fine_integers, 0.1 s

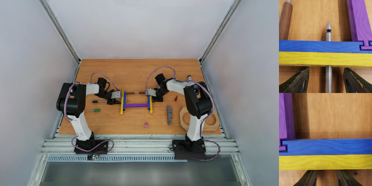R 328 -101 16, 0 37 -93, 100 -2 -1, 25. L 322 153 19, 2 -70 -72, -100 -2 -1, 46. Camera -107 4 858, 51 0 -86, 0 -100 0
32756,-10071,1597,-20263,-19917,-3861,2486,32220,15349,1855,17904,-17619,7354,4585

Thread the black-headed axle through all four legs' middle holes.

32781,-10065,1599,-20259,-19931,-3887,2422,32024,16714,2130,19013,-18715,5856,4630
